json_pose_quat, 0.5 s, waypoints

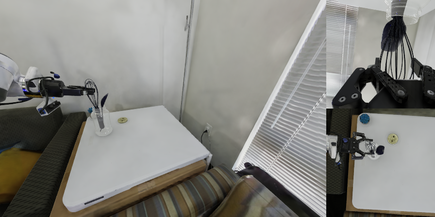R 662 265 253, 82 -54 -19, 52 84 -14, 67. Camera 405 -299 440, 76 46 -45, 54 -84 5
{"arm": {"position": [0.662, 0.265, 0.253], "rotation": [0.596, 0.167, 0.752, -0.227], "gripper": 0.067}}

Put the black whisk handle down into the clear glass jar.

{"arm": {"position": [0.669, 0.267, 0.230], "rotation": [0.606, 0.179, 0.743, -0.220], "gripper": 0.027}}
